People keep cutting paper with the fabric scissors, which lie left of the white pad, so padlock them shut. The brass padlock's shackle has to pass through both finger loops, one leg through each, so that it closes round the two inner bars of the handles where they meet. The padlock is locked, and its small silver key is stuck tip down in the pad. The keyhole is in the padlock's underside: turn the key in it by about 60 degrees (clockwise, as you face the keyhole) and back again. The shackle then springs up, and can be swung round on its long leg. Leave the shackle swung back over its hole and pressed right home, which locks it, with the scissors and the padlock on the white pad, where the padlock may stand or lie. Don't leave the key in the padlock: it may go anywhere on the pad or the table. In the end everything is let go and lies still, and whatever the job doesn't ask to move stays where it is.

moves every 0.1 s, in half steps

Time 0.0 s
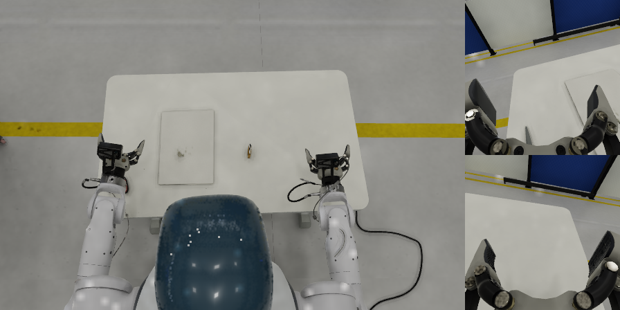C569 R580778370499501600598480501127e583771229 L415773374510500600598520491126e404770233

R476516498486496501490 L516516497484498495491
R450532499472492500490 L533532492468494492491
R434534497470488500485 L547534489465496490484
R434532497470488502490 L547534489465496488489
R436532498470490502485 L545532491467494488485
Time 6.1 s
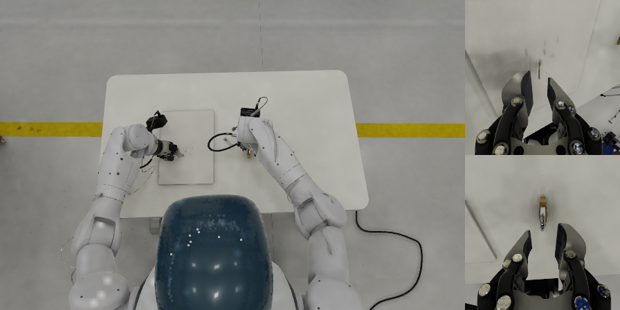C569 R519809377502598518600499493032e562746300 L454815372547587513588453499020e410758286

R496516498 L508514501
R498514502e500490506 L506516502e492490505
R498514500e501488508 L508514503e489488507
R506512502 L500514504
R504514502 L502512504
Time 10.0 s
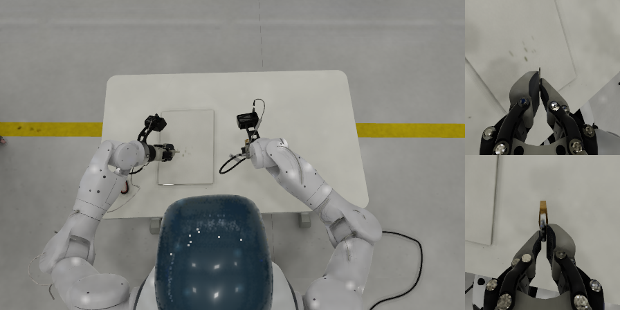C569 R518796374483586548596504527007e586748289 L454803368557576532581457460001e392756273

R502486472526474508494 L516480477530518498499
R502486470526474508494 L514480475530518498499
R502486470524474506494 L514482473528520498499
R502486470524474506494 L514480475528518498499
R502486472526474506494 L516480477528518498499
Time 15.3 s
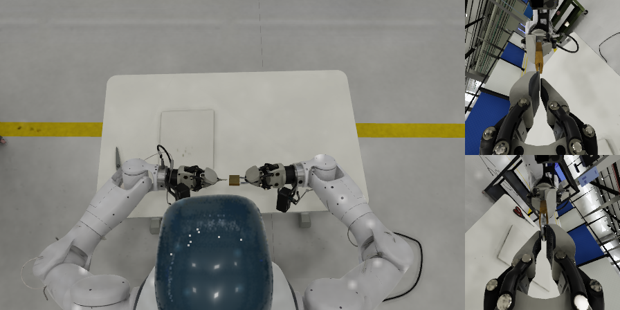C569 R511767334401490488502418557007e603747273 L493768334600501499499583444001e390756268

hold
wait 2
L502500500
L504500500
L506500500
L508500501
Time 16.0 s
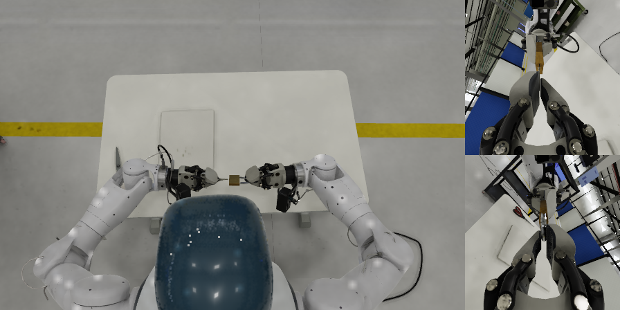C569 R511767334401490488502418557007e603747273 L494768335600501500499583444001e390756268

L510500501
L510500501
L510502499
L512502499
L510500499
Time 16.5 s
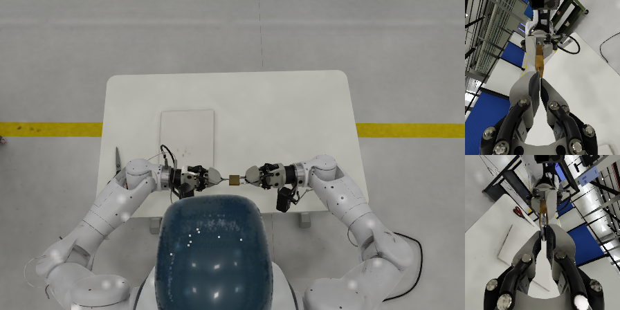C569 R511767334401490488502418557007e603747273 L496768335600501500499583444001e391757269

L504500500
hold
hold
L508500499
L516500499
L520500499
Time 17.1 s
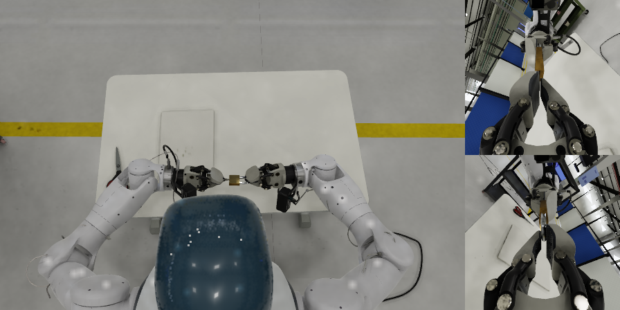C569 R511767334401490488502418557007e603747273 L498768335600501500499583444001e392758269

L518500499
L514500499
L510500501
R500500500484500501494 L506500500516500499499
R500500500470500502494 L504500500532500498499
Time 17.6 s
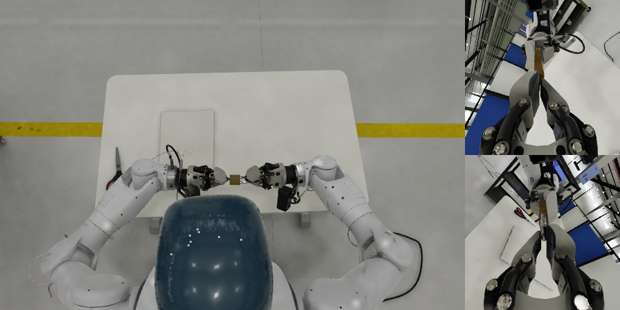C569 R511767334401489488502420560007e603747273 L500768335600501500499585448001e393758270

R498502498464500502494 L502502498538500499499
R498502498464500500494 L502504496538500501499
R498502496464500500494 L502504496538500501499
R498500496464500502494 L502502496538500501499
R498498496464500502494 L500502496536500500499
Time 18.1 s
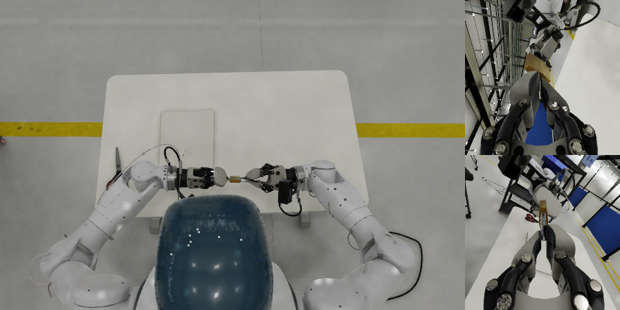C569 R512767334401485494503448585007e603747272 L500767335600500501500599485001e393758270

R498498498464500500494 L500502496538502501499
R500498498480500501494 L500504496522502500499
R502498498 L498504496
R504498500 L494504496
R506496500 L492504497
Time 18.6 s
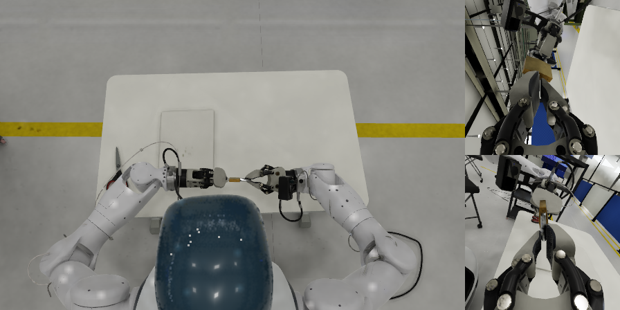C569 R512767334401484496502459591007e604747271 L500767335600499501501600498001e393758270

R508498501e508486505 L492504497
R508498503e508486505 L492502499
R504496502 L494502500
R502496502
hold
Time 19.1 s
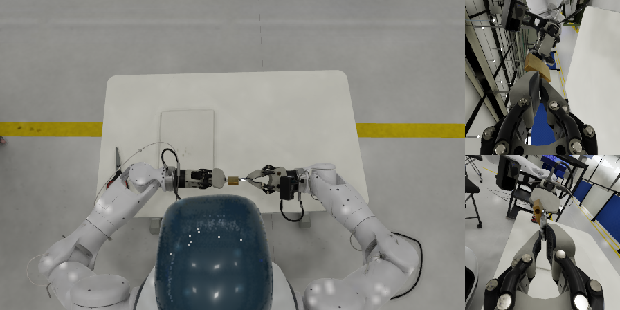C569 R512767334401484496503459591007e605745271 L499767334600500500500600498001e392758270

hold
hold
R502498500514500499494 L498500502482498501499
R502500498526500500494 L500500502466498502499
R500500498530500500494 L500500502462500501499
R500502498530500500494 L498500504462500501499
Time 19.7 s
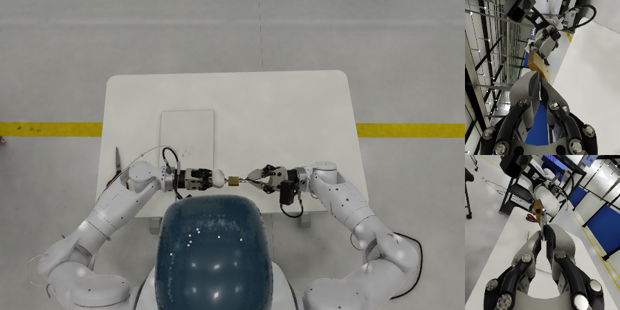C569 R513767333401485493503443582007e605745272 L499768334600501500499597475001e392757269

R500502498530500500494 L500498506462500501499
R500502500528500500494 L500498506462498499499
R500500500528500500494 L500498506462498499499
R500500500530498498494 L500498504462500501499
R500500500530498498494 L500498504462500501499
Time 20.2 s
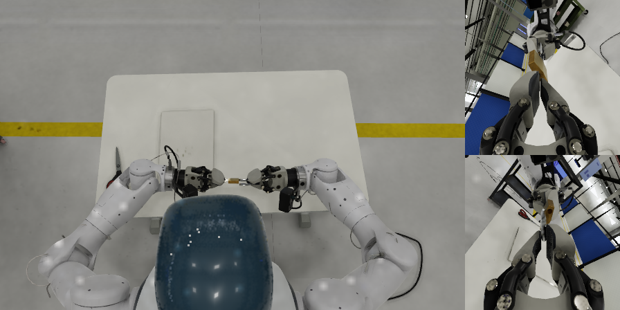C569 R513768332401489489502423564007e604745273 L498768334600502499498581442001e392758269

R500500502530500500494 L500498506462498499499
R502502500530500500494 L502498504462498499499
R502502500530500500494 L502500502460500499499
R500502502530500500494 L502498502462500499499
R500502502530500500494 L502498504462500499499
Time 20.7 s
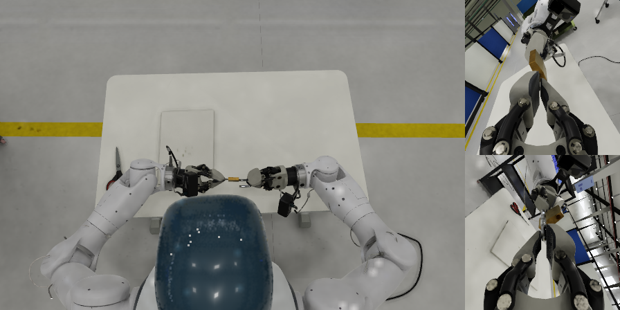C569 R513769332401492486502409540007e604745273 L498768334600502499498555417001e393759269

R500502502530500500494 L502498502460500499499
R502502502530500500494 L502498502460500499499
R502502502530500500494 L502498502462500499499e487484511
R500502502530500498494 L502496502462500499499e481476517
R500504502530502498494 L498500502462500503499
